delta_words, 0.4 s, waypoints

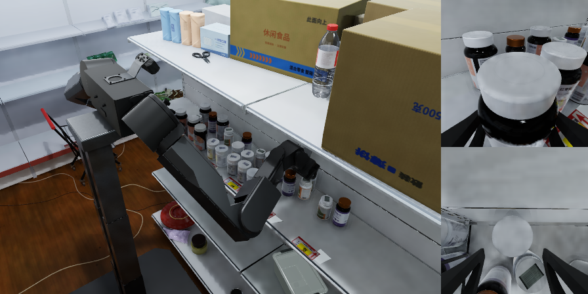R 319 771 967, 49 79 36, 59 0 -81, 69. L -186 808 1399, 98 20 8, 9 -1 -100, 62. Camera 870, 0 56 83, 100 0 0

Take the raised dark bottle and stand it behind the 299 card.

R right 3 up 3 away 3 tipaway 0 open 1 L right 5 down 10 away 4 ccw 1 close 41
